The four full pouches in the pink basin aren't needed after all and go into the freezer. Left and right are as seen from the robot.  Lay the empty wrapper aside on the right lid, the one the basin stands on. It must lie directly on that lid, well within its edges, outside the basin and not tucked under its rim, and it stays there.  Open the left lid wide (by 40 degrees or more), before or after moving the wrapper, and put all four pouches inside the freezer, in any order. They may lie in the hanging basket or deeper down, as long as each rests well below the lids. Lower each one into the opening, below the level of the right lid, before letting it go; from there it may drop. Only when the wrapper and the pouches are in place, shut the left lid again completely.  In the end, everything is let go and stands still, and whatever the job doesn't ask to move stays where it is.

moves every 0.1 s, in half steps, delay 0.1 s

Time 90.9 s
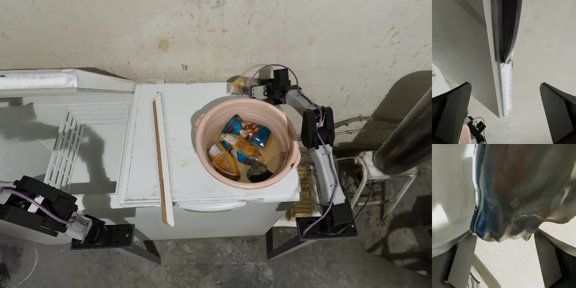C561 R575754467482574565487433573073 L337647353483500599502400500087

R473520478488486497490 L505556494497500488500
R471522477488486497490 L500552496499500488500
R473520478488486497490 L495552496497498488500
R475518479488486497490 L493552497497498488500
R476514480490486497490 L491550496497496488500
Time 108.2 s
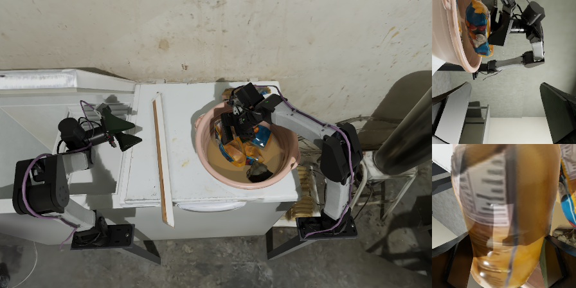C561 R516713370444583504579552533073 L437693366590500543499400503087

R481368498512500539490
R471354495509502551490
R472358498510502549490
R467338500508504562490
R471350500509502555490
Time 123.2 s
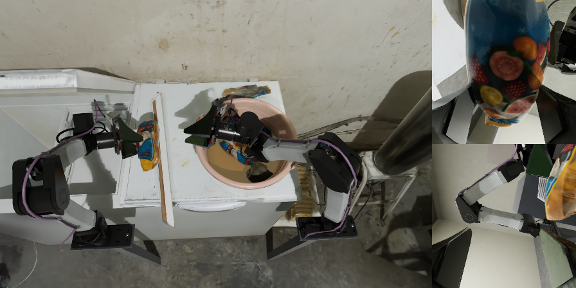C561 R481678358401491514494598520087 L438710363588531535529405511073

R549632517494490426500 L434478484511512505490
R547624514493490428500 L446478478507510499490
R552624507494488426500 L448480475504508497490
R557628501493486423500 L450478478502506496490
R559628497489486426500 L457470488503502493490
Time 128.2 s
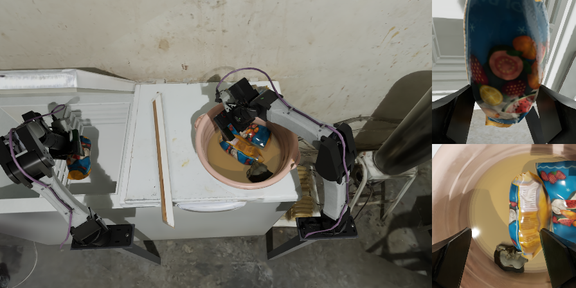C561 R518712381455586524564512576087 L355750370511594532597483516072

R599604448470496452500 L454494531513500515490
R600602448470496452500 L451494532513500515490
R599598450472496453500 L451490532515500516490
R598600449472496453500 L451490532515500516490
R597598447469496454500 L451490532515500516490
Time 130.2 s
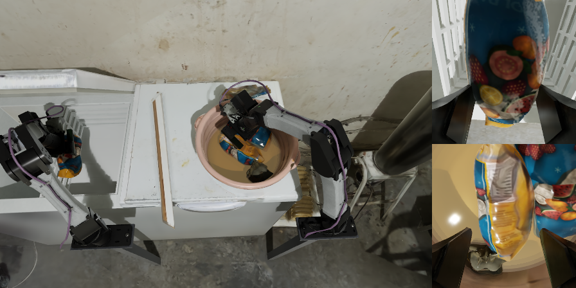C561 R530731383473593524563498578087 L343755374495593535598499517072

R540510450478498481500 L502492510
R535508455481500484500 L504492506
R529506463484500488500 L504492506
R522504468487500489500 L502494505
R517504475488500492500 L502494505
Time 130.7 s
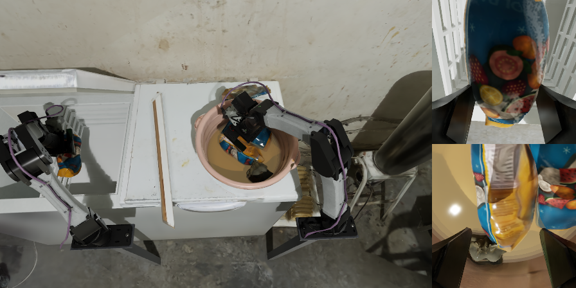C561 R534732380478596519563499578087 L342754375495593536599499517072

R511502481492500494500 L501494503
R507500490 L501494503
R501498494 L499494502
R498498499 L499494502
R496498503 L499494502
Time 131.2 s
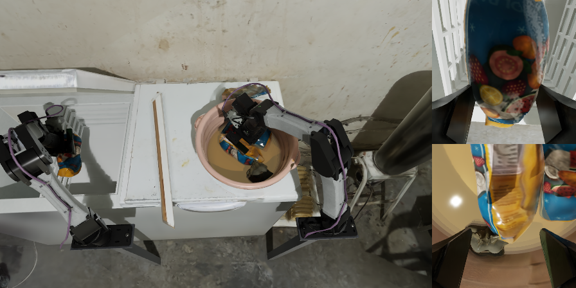C561 R536732377482597514563500578087 L342754375495593537599498516072

R496498503 L500494500
R496498503 L500494500
R496498503 L500494500
R496498503 L500496500
R496498503 L500496500
R496498503 L500494500
R496498503 L500496500
R492518507 L484522506498500499490
R490538511 L471550510495500497490
R489554513 L461574517492500498490
R486560515 L456604512487500496490
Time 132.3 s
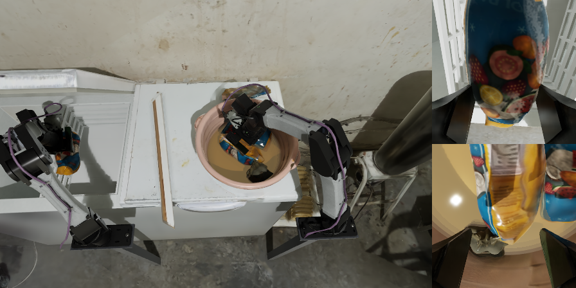C561 R536735377483598513563500578087 L340753378494592539599500516072

R487558514 L461630497479498492490
R484552515 L466636488478498491490
R487548514505500504500 L467630486478498491490
R487546514505500504500 L465622485478498494490
R488542512 L466614484478498494490
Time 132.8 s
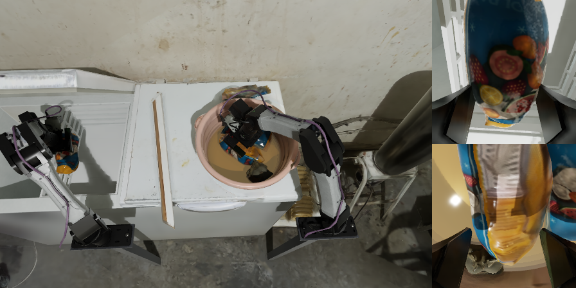C561 R535744379483598513563500578087 L331768384494593537599500516072

R489534510 L479596474478498494490
R489530508 L490594466478498491490
R492528507 L497592461476498491490
R493528505 L499592462476498491490
R496528505 L502592459476498491490
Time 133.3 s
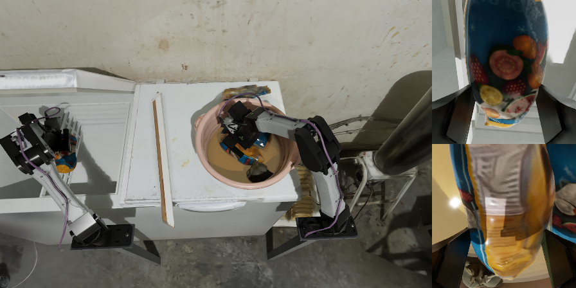C561 R533748380482597514563500578087 L323777389493593536599501516072

R496526503 L505586453474498490490
R496524503 L507580452476498491490
R496522503 L508576451476498491490
R496522503 L508576451478498491490
R496522503 L508578451476498491490
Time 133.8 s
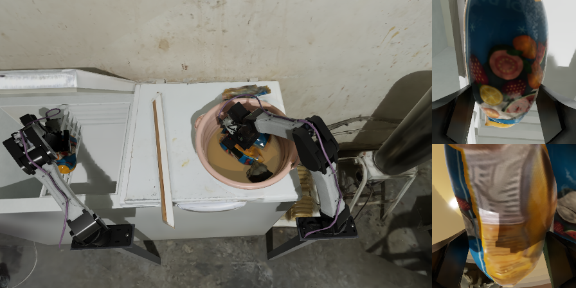C561 R533750380482597514563500578087 L321782390494594534599501515072

R496520503 L510578452478498491490
R497518501 L514574449478498491490
R497516501 L517568446478498491490
R497514501 L518564449478498491490
R497514501 L517562451478498491490
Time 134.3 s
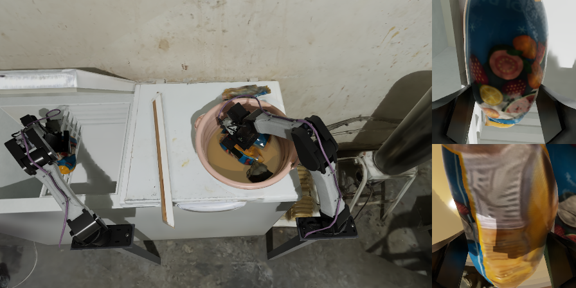C561 R533751381482597514563500578087 L320784390494594533599501515072

R497514501 L517562451478496490490
R498514499 L518564449478496490490
R498510499 L520560450480498490490
R498504499 L519546456484498492490
L513524473489498495490
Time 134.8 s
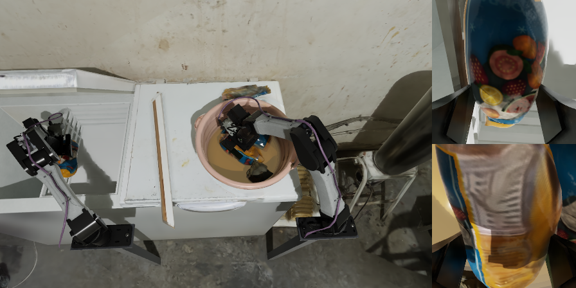C561 R533753381482597514563500578087 L321790386496596527599500516072

L507506490
L504500500
L505500503
L504500502
L504500500
L504500502
L504500502
L504500500
hold
R500498500500500500460 L503500499500500500516
R500498500500500500460 L502498501500500500516
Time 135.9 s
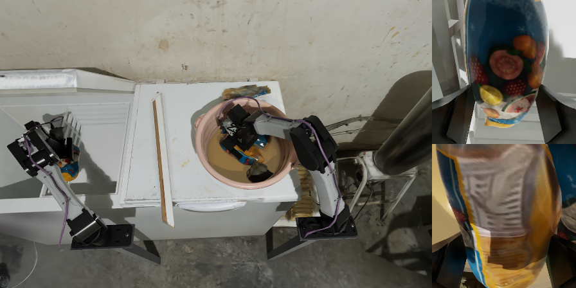C561 R533753381482597515563500577082 L322792383497597524599499517072

R499498497497500501460 L499498502502500501514
R499498497499500502460 L496496503
R499498497499500502460 L497498501
R498498499499500502460 L496498500
L496498500
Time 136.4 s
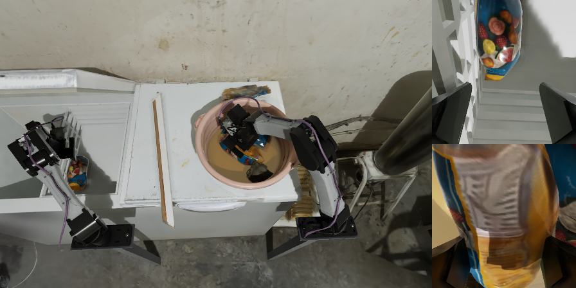C561 R533753381483597515563499577074 L322792384498597524599498516086

R499454497496500503490 L520458492504500502500
R498410499496502505490 L542418482508500502500
R496368500496502509490 L560384478513500502500
R495328502496504513490 L555370491518500504500
R488342506499504515490 L539418506516500503500
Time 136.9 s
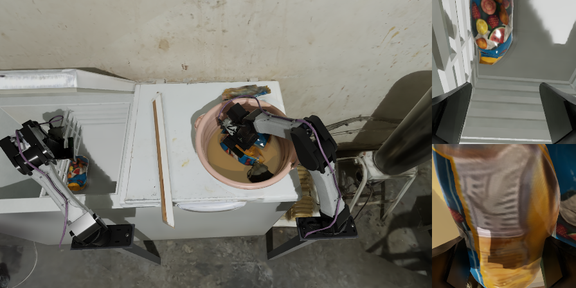C561 R533750380484598512563501577073 L328778378496596526599499517086

R488326507500506522490 L554436499512500497500
R490350511505506522490 L546480496506500492500
R488332512505510527490 L569464477504500487500
R486350515508508524490 L549472490503502488500
R477334516506512534490 L570450485506502483500
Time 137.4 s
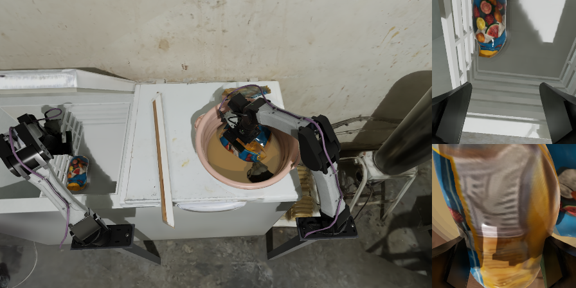C561 R533738378481598504565509575073 L334763377492594533598502517086

R477352516509510533490 L554468493505502485500
R475338510505512540490 L582460477502502477500
R480354510508510535490 L567480481500502478500
R472338508503514544490 L593470469499502466500
R473350509508510539490 L576484476499502471500
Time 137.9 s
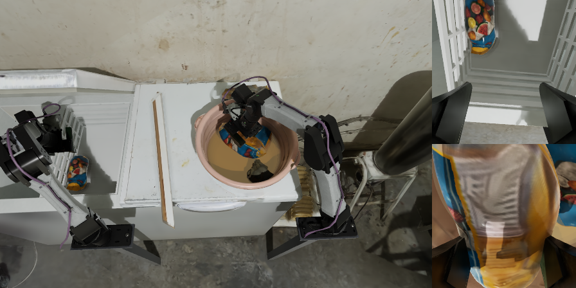C561 R531730379474597501569518570073 L341753376494592539599499517086

R468334507504514546490 L601472466498502463500
R472348507507510541490 L584486474496502467500
R475360506509508536490 L566496478493502472500
R473354505510508538490 L571496477495502469500
R470346503506510543490 L589490467494504462500
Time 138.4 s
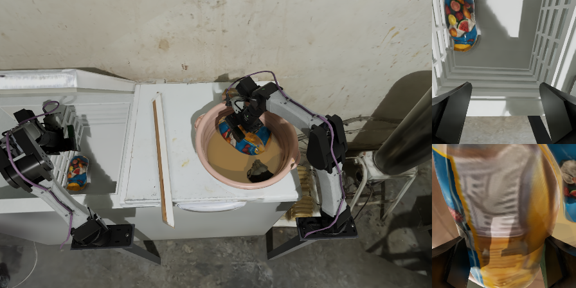C561 R529722379464593498572529563073 L351745374504590542598488516086

R473348505509508542490 L584490469495504464500
R476356508513506537490 L563494479494504471500
R474352503511506541490 L574494476494502466500
R474360503512504539490 L565502476492502470500
R476362504513504537490 L560500478493502472500
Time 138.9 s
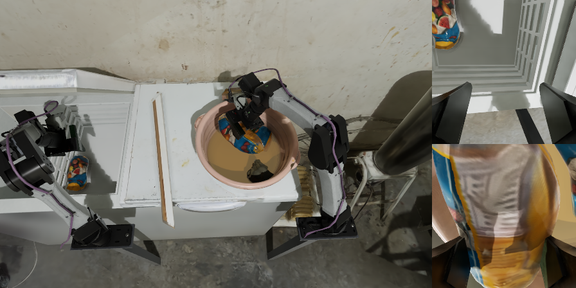C561 R528718378458591495573536558073 L358742371514589543596478515086

R472348502511506541490 L572490475495504469500
R474352503512506539490 L567494477494502471500
R476356504515504538490 L560498478492502474500
R473350500513506542490 L571492477493502468500
R475356501512504539490 L565498476492502470500
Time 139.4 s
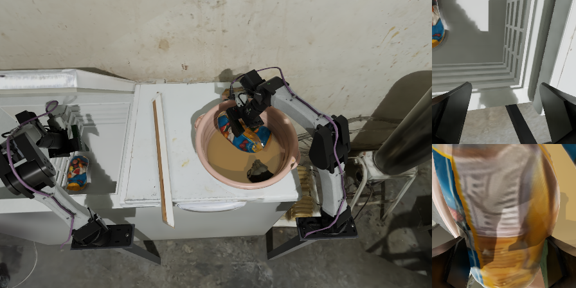C561 R526714378454589494573542554073 L364739370520587545595471514086

R471342500511506547490 L584486467493504463500
R472348502512504544490 L570490474493504468500
R475354501514504540490 L558494477492502472500
R477360502518502537490 L547500481492502476500
R468352498514504545490 L568490475493502468500
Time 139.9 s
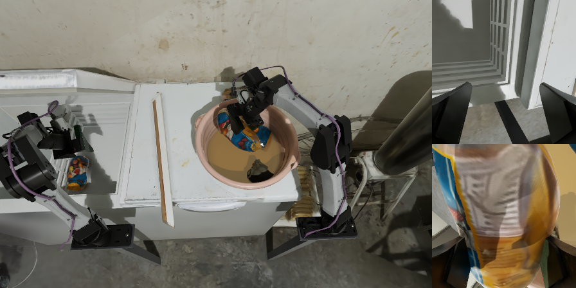C561 R525711378449586493574547549073 L370737368527585545592463513086

R470354497514502545490 L565492476492502470500
R471356500517502544490 L558492477492502472500
R465352499515504547490 L569484476492502465500
R466358501516504545490 L562490477493502468500
R460354501513506551490 L581480470494504462500
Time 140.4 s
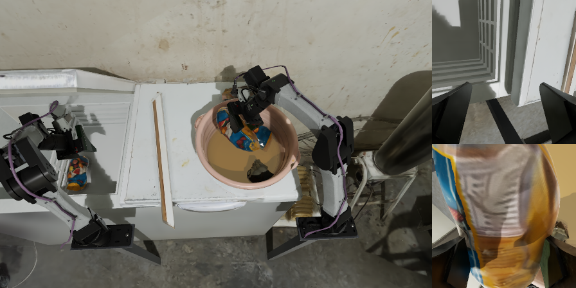C561 R523707377445583493573552544073 L376734367534582546589457512086

R464360501515504547490 L569484476491504467500
R453358495512506553490 L585474472493504459500
R443358490510508558490 L596466471492504452500
R449362491512504554490 L585472472492502456500
R445356494512504557490 L584470474492502456500
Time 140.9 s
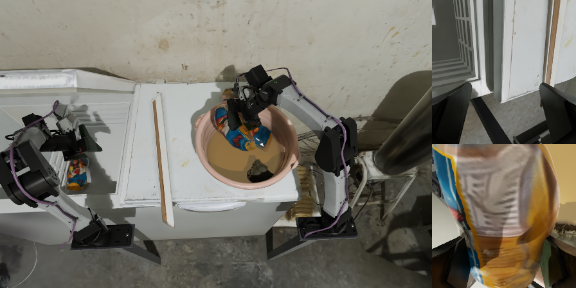C561 R520704376439579494572559535073 L385730365544577546584446510086

R452358499519500553490 L565480476491502464500
R457360497520498550490 L552488479490502471500
R464360496523494544490 L540492482490500475500
R447358490519498553490 L560478478491502464500
R451360487520496552490 L560480478490502466500
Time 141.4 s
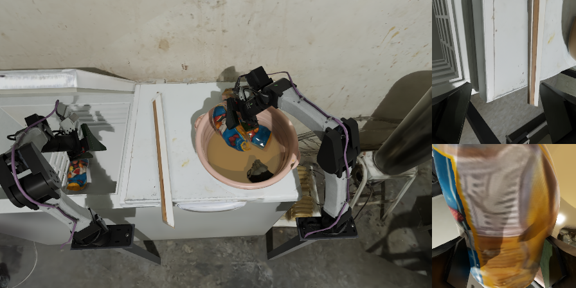C561 R518704376434575496571564529073 L390727364551572547579439509086

R454360489520494550490 L552484479491502469500
R461356494524492547490 L540490482490502475500
R465356499525492545490 L534494481489500477500
R470358499526492543490 L531496482488500479500
R472360498526490543490 L531496482488500479500
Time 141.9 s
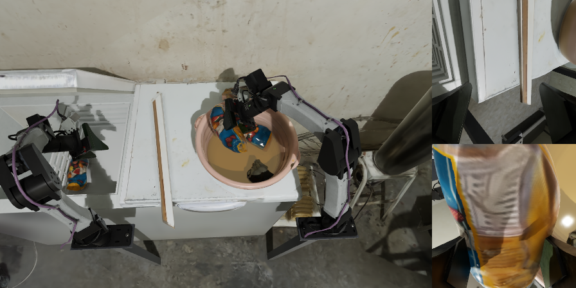C561 R515704375431572496569568525073 L394725363555569547575435508086

R453362491520496550490 L552480480491502469500
R444378487516498550490 L560474482493502468500
R430408480507504550490 L570460487497502461500
R421440475497506547490 L575446492500502458500
R426458482495508542490 L565444498502502463500
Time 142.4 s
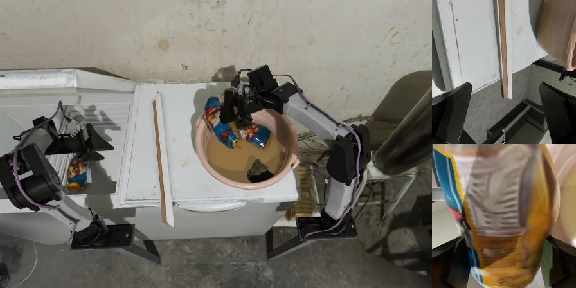C561 R508691373419558501556578527073 L403721361567560544563423510086

R419454488496510545490 L566438501504500460500
R412438493500514551490 L567434503503500457500
R420426501506514552490 L556444505503500461500
R412422498508516553490 L551440514505500462500
R406420501507518554490 L551436518508500460500
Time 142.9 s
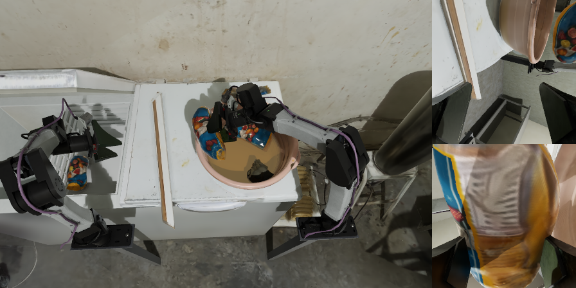C561 R496696365412547499547588510073 L416711360580542543543410509086

R415424510511520552490 L547442518508500464500
R411432510510522554490 L546438520510500465500
R408446516509524551490 L542436524510498465500
R408460520505526549490 L542438524512498466500
R431468529508524539490 L525450526512500475500
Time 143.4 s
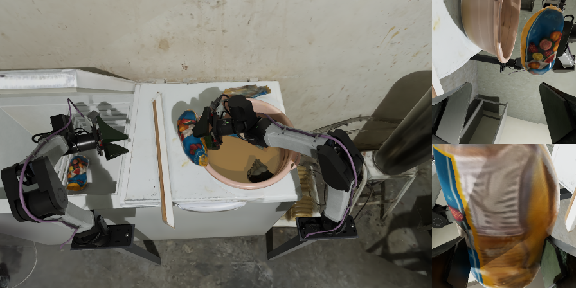C561 R482692359405530502530595502073 L427702360587524543521403510086

R442470532509524537490 L518454531514500480500
R450460536511524537490 L515458534515500483500
R447452537514526540490 L521466526514500485500
R450452534515524538490 L519462525515500487500
R455450529516522536490 L514460527518498491500
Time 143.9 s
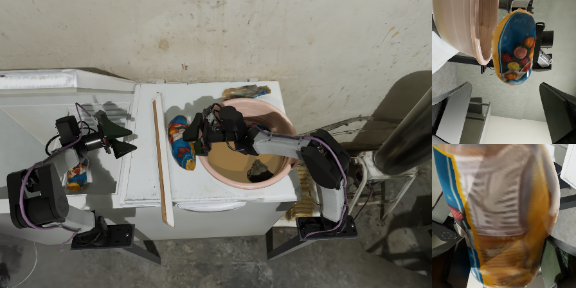C561 R474696357403524506524597494073 L433698362590511543506401512086

R459448529517520535490 L509466527519498493500
R462444533518520536490 L508478524514496494500
R465442536518522537490 L507486521512496494500
R465438536518522537490 L508488520512496494500
R467434535518522537490 L507488521511494496500
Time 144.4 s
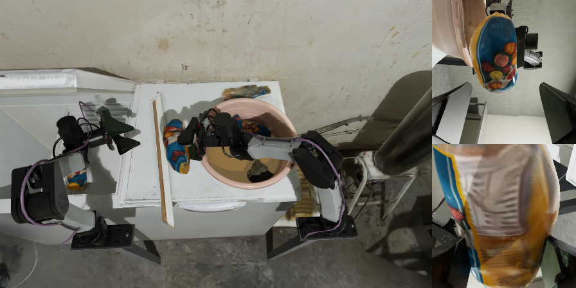C561 R469699355403522507521597491073 L436694364591504542500400508086

R472430535520520536490 L503492521512494499500
R476428537521518535490 L499496520512492499500
R479428539522518533490 L497500521509490500500
R481428540522518533490 L495502520508490502500
R481428540522518533490 L497502521508490502500
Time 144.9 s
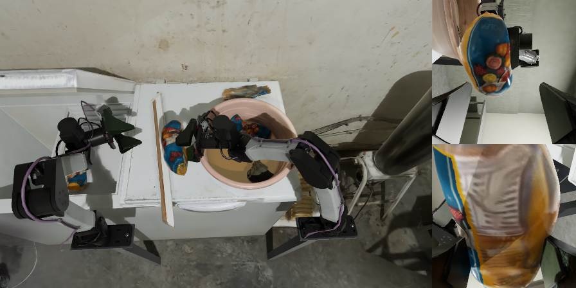C561 R468700355403521508520597489073 L437692364591501540498400507086

R481428540522518533490 L497502521508492502500
R483428536522516533490 L496502518508492502500
R485426531520512532490 L497502516506494501500
R488422521521508530490 L497498510506496501500
R491424514517506528490 L499498506
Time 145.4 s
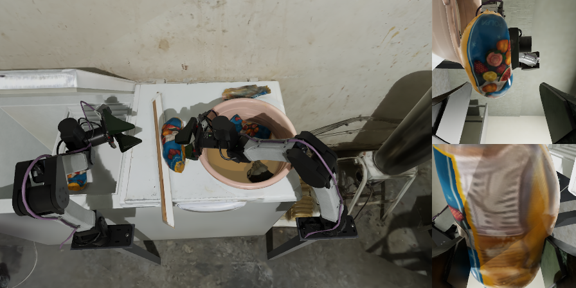C561 R466700358403518515517598491073 L437693365590501543499400504086

R495434506516502523490 L498498504
R499450502513500519490
R500466500509500513490
R501476498506500510490
R501484498504500506490
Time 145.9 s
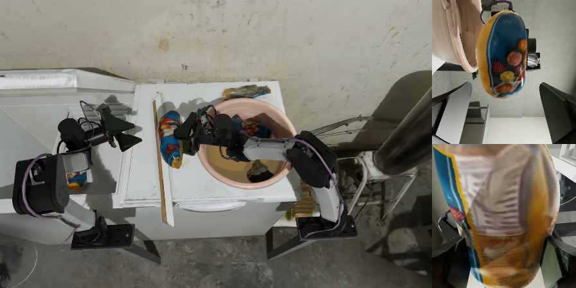C561 R465693360402508517508600497073 L437693366590500543499400503086

R501486498
R501488498
R501488498
R501488498
R501488498
R501490498
R501490498
R501488498
R503490499
R502490501
R502490501
R502490501
R502490501
R502490501 L520502492500506500500
R502490501 L535504483500512500500
R502490501 L542506478498514499500
R502490501 L537508478500514500500
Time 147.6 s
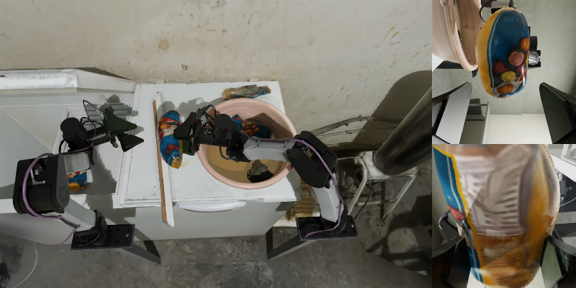C561 R465692360402508517507600497073 L440693365592500540499400503086

R502490501 L529508481500512500500
R502490501 L526508484500510500500
R502490501 L519506487500508500500
R502490501 L517504488500506500500
R502490501 L515504487502506501500
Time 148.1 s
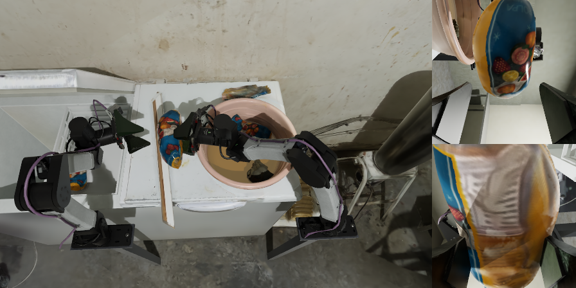C561 R465692360402508517507600497073 L445693363594500533499400504086

R502490501 L518504486502506501500
R502490501 L520504485500506500500
R500490500 L515504487
R501490498 L509504491
R501490498 L503504493
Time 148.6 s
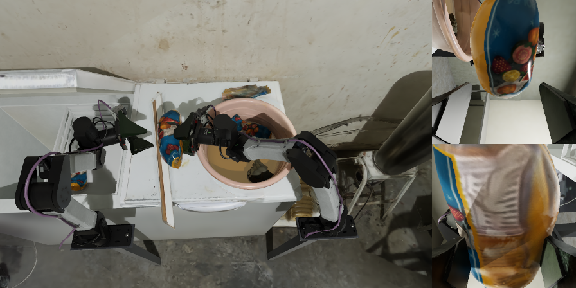C561 R465692360402508517507600497073 L448693361595500530499400504086

R502490501 L503504493
R502490501 L503504493
R500490500 L503504493
R501490498 L503504493
R501490498 L503504495
R500490500 L501504494
R500492500 L500504496
R500490500
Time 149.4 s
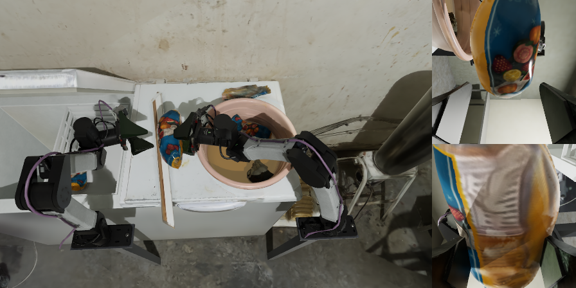C561 R465692360402508517507600497073 L448693361596500529499400504086

R500490500
R500490500
R500492500
R500490500 L512498499502502501500
R500490500 L523498498
R500492500 L534498499
R500492500 L537498502
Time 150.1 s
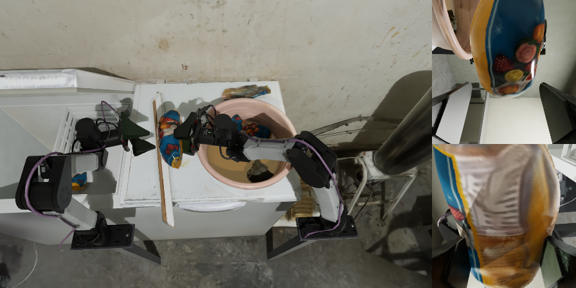C561 R465692360402508517507600497073 L451694359596500528499400504086

R500492500 L535498506
R500490500 L531498506
R500492500 L521498508
R500492500 L516498508
R500492500 L514498507
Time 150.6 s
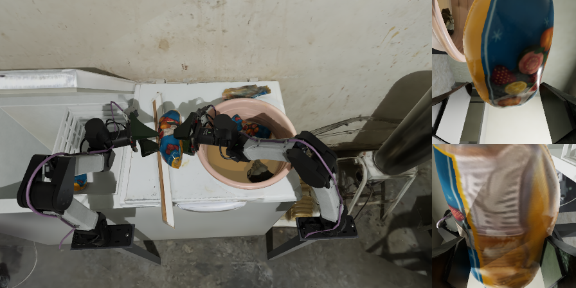C561 R465692360402508517507600497073 L458694359596500527499400504086

R500492500 L518498504
R500490500 L518498504
R500490500 L518498504
R500490500 L511498505
R500490500 L505498504502498501460
